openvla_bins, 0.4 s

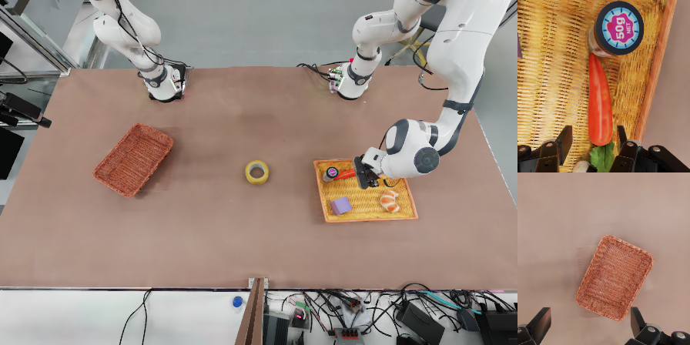R -573 -123 506, 4 31 95, -100 -5 6, 84. L 446 -3 885, -3 10 99, -24 -97 9, 48. Camera 938, -2 -34 -94

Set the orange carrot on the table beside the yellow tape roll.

128 128 128 128 128 128 254 129 130 148 127 127 127 147
